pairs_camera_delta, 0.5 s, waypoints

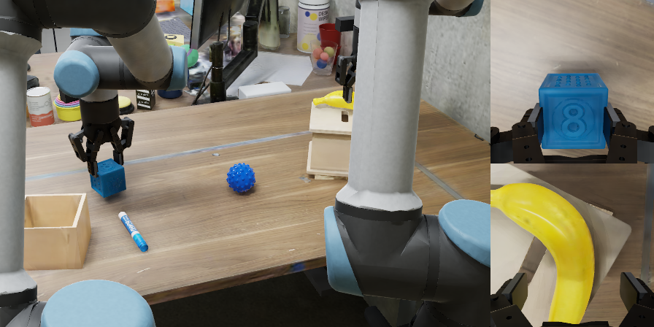R 261 -148 1408, 0 88 47, 95 -15 29, 75. L -286 3 1330, -1 88 48, 77 -30 56, 45. Camera 714, 0 -88 -48

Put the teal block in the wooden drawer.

R: position x=+0 y=-32 z=-15 rotation rx=+0.0 ry=+0.0 rz=+0.0 grip=+1 | L: position x=+0 y=-34 z=-19 rotation rx=-0.2 ry=+0.1 rz=+0.0 grip=-11
